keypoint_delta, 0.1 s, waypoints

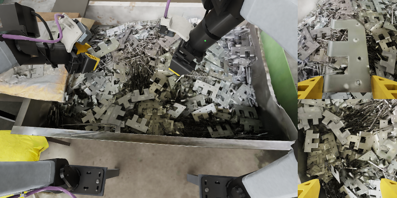R 72 381 282, -43 90 8, 39 11 91, 65. L -193 414 330, 62 63 46, 57 3 -82, 51. Camera 661, -2 92 39, 100 3 0

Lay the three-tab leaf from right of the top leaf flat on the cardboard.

R548482488491504581557488547 L451500493449500582427500526
